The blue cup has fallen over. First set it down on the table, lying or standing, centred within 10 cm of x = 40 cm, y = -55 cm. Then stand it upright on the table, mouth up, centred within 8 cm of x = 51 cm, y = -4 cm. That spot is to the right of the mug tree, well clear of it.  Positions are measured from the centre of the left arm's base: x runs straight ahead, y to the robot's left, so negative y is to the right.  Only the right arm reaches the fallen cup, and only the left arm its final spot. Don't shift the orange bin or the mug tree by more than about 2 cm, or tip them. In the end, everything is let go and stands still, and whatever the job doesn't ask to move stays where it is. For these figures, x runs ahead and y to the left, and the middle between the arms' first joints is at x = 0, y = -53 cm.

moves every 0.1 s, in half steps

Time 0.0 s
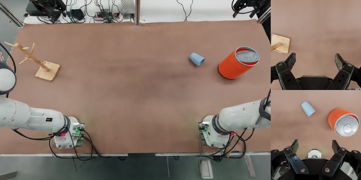C569 R646640411500599487600500498083e639591304 L389644421505600504600495499084e376591299

R498510501500498500500
R495518504500496500500
R488542510502490501500
R483564513504484501500
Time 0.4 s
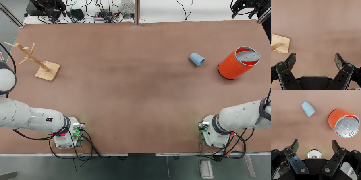C569 R646642412500599487600500499083e639591304 L389644421505600504600495499084e376591299

R473594516504476501500
R465616516505470503500
R459638516507464502500
R457652516507460502500
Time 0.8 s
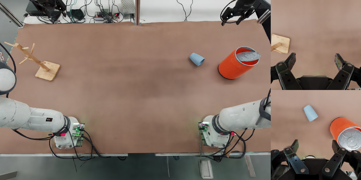C569 R641661417501599490599501514083e638591304 L389644421505600504600495499084e376591299

R457656516507460502500
R459654516507460502500
R460650520507460502500
R462646521507462502500
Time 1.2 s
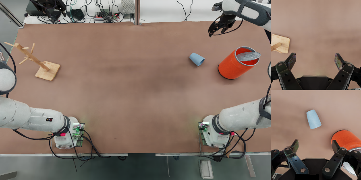C569 R634685420501600493594501533083e637592307 L389644421505600504600495499084e376591299

R462644521507466502500
R463642523507468502500
R466630520507470502500
R470620519505470503500
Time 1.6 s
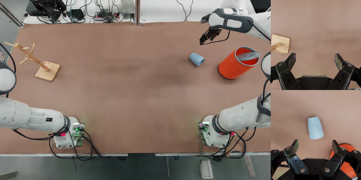C569 R629707424501600497588501548083e636595314 L389644421505600504600495499084e376591299

R475604515505472503500
R479594514505474503500
R482582511504478501500
R484572509504484501500
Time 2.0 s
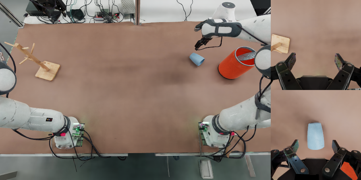C569 R626722426500600498582501558083e635599321 L389644421505600504600495499084e376591299

R487558506502488501500
R491548505502492501500
R495536504
R496526501
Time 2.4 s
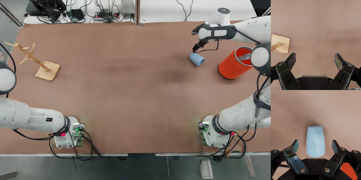C569 R625730426500600499580501560083e635601325 L389644421505600504600495499084e376591299

R498518501
R498512499
R498506499
hold
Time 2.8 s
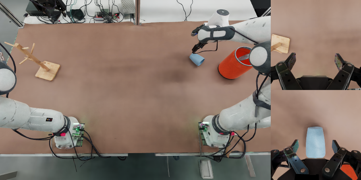C569 R625732426500600499580501560083e635602326 L389644421505600504600495499084e376591299

hold
hold
hold
hold
